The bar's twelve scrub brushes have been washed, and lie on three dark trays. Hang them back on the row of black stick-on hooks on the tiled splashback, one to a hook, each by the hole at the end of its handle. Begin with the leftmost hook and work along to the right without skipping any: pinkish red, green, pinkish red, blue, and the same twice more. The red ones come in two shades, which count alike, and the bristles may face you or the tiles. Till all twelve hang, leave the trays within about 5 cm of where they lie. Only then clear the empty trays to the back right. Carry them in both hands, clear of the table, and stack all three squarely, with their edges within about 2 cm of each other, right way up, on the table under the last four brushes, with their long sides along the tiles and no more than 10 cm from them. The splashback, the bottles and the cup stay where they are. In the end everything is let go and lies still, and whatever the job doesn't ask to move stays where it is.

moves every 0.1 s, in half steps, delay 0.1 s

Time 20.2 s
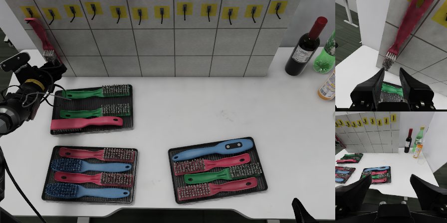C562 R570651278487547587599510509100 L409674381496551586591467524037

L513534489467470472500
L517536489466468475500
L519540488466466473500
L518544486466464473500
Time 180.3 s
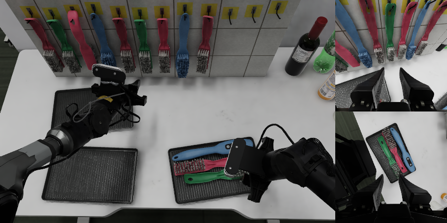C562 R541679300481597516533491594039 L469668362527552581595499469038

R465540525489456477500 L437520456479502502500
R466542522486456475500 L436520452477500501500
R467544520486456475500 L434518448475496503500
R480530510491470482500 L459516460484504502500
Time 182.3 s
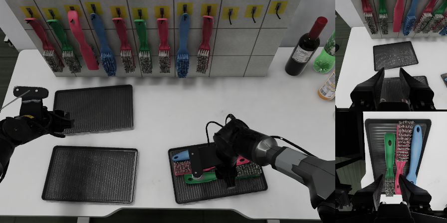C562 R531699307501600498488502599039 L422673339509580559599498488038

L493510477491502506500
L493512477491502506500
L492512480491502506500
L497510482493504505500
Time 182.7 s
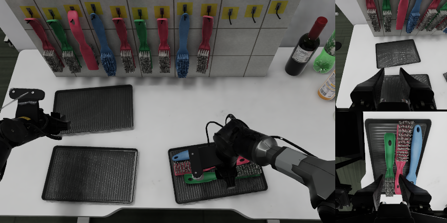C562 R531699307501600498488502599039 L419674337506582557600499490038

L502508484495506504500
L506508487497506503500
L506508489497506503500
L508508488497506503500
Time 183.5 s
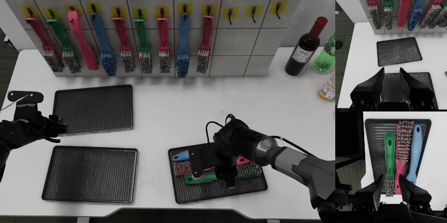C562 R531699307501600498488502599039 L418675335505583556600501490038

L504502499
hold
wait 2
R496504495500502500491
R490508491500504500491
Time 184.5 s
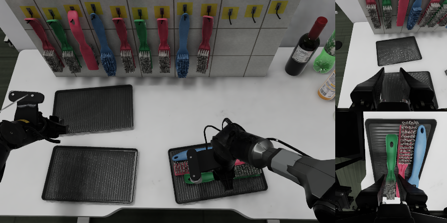C562 R530702306501600497488503599030 L419675335506583555599501489038

R499526503
R499522503
R501514502
R501514502
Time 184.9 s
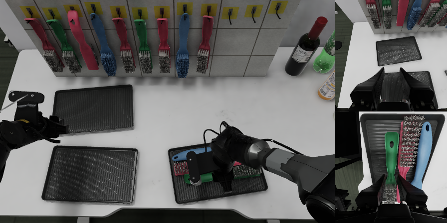C562 R530706306501600498488503599030 L419675335506583555599501489038

R501516502
R501518502
R501512502
R501508502
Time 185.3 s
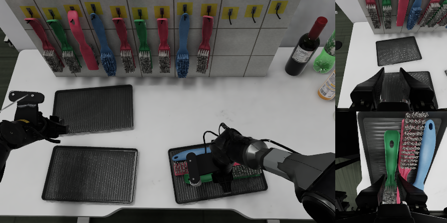C562 R529709306501600498488502599030 L419675335506583555599501489038

R503504501
hold
hold
hold
hold
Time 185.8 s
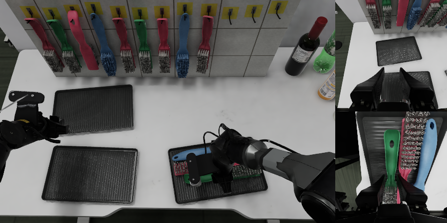C562 R530709306501600498488502599030 L419675335506583555599501489038

R500504500
R500506500
R500510500
R500512500
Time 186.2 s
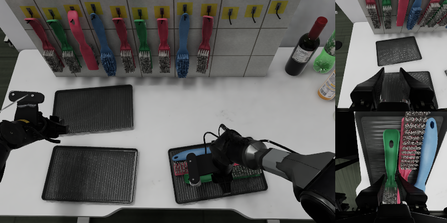C562 R530710306501600498489502599030 L419675335506583555599501489038

R500514500
R500514500
R500514500
R500514500
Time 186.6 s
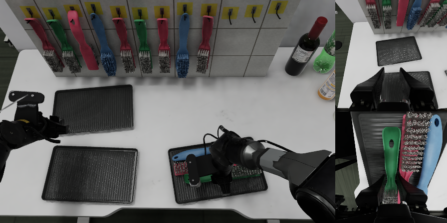C562 R530712306501600498489502599030 L419675335506583555599501489038

R500510500
R500504500
hold
hold
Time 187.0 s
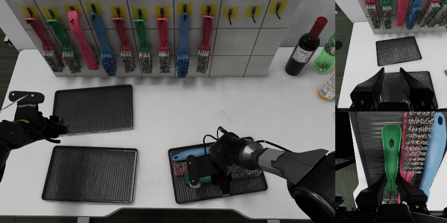C562 R530713306501600498489502599030 L419675335506583555599501489038

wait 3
R500502500500500500470
R500502500500500500470
R501504502500500500478
R501502502500500500478
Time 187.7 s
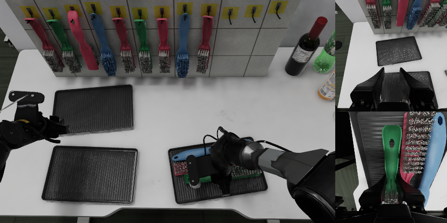C562 R530713306501600498489502599023 L419675335506583555599501489038

R500502500500500500478
R500458506504504505490
R503414512507508508490
R506380521513516516490
R510364526515522522490
R508370531520526529490
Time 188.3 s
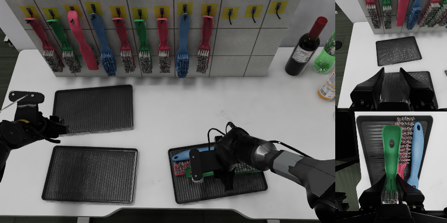C562 R530702308496600504493496600023 L419675335506583555599501489038

R505380530520528533490
R502398532520528535490
R502410532520528535490
R496428534518528536490
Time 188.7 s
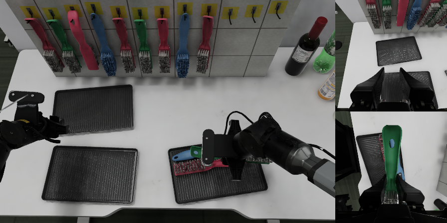C562 R532686314482597517509484598023 L419675335506583555599501489038

R491440538520528535490
R488458546520530535490
R488468552520532535490
R491476559522534534490
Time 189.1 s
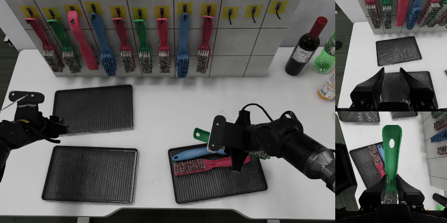C562 R531679320470590531527477593023 L419675335506583555599501489038

R495482562523534532490
R499482567524536529490
R504482569526536526490
R506474569527536526490
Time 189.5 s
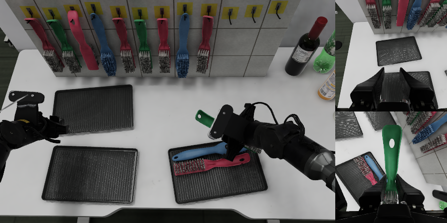C562 R531679330464580548547471583023 L419675335506583555599501489038

R508466568529536525490
R508456568532534526490
R507448566534532527490
R504446565534532527490
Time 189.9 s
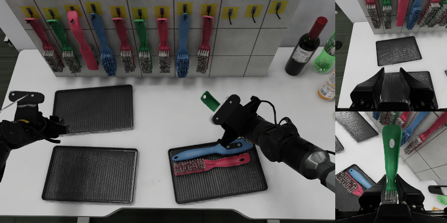C562 R531676341465567566566468568023 L419675335506583555599501489038

R506444564532536526490
R511450567530538527490
R509452565526538528490
R506448564525538531490
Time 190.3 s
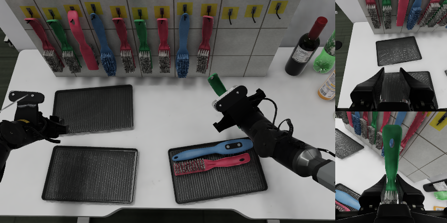C562 R533671351471551581582469549023 L419675335506583555599501489038

R506444564526538533490
R509440565524540534490
R510438563524538534490
R510434558524538534490
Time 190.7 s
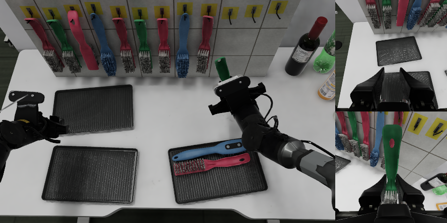C562 R535667361483537591594477527023 L419675335506583555599501489038

R513432555522538534490
R512436551520536533490
R510442548518530529490
R507450540514524525490
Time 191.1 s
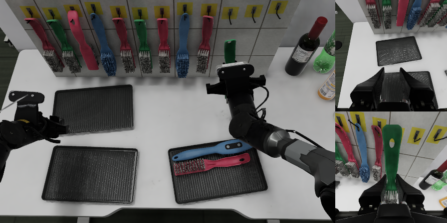C562 R537661370498526596599490505023 L419675335506583555599501489038

R503460525511516517490
R500472522509508512490
R495480521505502507490
R494482522505500507490
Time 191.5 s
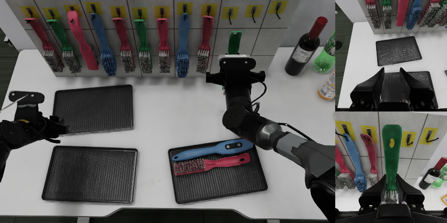C562 R538659374505523597600497495023 L419675335506583555599501489038

R494478517506500504490
R496478517504498505490
R497476519506498504490
R497476519506498504490
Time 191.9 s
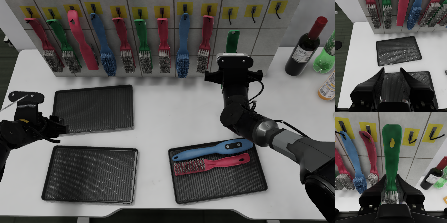C562 R538660376506523597600497495023 L419675335506583555599501489038

R493478516504498505490
R494476513504498505490
R494476513504498505490
R494478511
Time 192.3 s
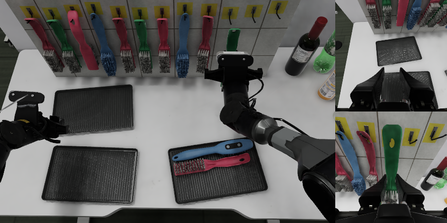C562 R538660377506522597600497494023 L419675335506583555599501489038

R494478511
R493476509503496503490
R493476509503496503490
R492476507503496503490
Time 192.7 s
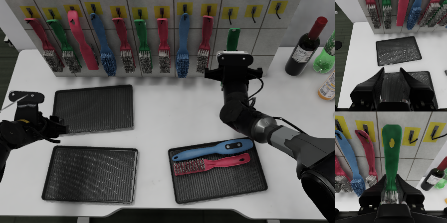C562 R538661378506523597600497494023 L419675335506583555599501489038

R492474507503496503490
R495478504
R496484501
R500486500
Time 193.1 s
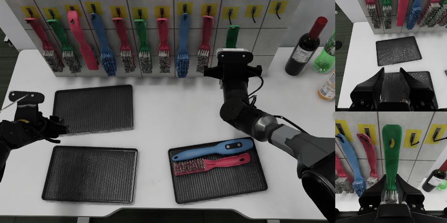C562 R537659379505522597600499496023 L419675335506583555599501489038

R500490500
R500494500
hold
hold
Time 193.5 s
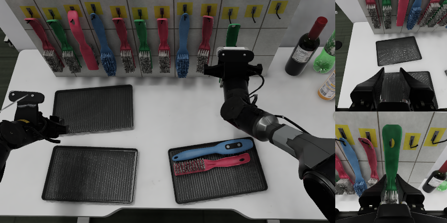C562 R537658379504521598600499496023 L419675335506583555599501489038

hold
R499504503
R497508508
R496512510
R495516509
R498518507
R501516508
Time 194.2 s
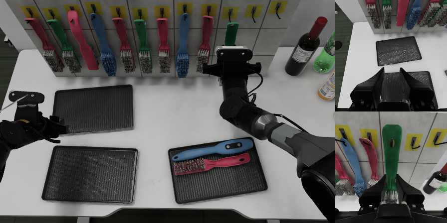C562 R537658380504521598600499497023 L419675335506583555599501489038

R501512508
R500512506
R501512504
R501512502
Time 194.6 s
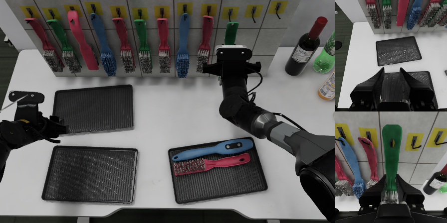C562 R537658381504520598600498496023 L419675335506583555599501489038

R501512502
R498512501
R498510501
R500506500
hold
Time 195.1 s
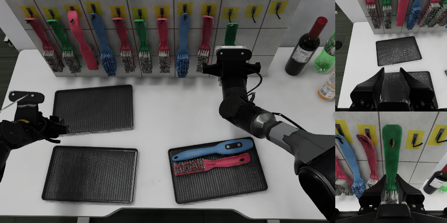C562 R537659381504521598600498496023 L419675335506583555599501489038

hold
hold
R500502504500502500490
R499504509
R500504511
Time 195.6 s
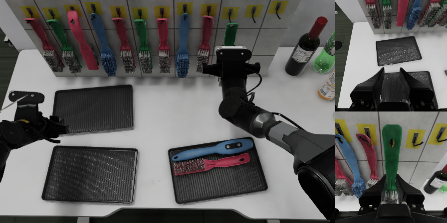C562 R537660382504521598600499496023 L419675335506583555599501489038

R501502508
R504502509
R505504513500504500490
R505506517
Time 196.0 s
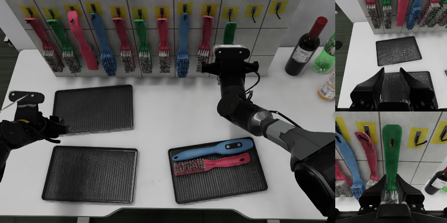C562 R536660383504521598600499496023 L419675335506583555599501489038

R504506520501504502490
R504506516
R505506513
R505504513
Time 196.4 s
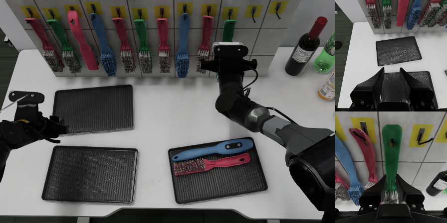C562 R536661386505521598600499495023 L419675335506583555599501489038

R504504516500504500490
R503506514
R503510514
R506510509
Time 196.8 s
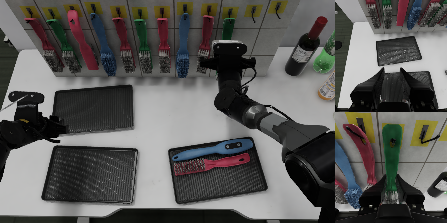C562 R536662388506520598600500494023 L419675335506583555599501489038

R506506504
R504500500
R503498501
R503498501
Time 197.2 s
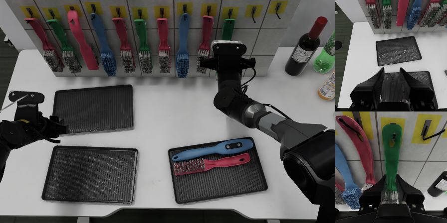C562 R536663389507521598600500493023 L419675335506583555599501489038

R503498501
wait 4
R502500499500502500516
R502500499500502500516
R502498499500502500513
hold
hold
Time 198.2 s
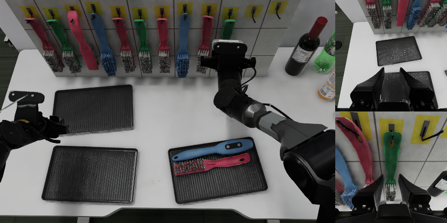C562 R537663389507521597600500492038 L419675335506583555599501489038

hold
hold
R497500477
R496500457
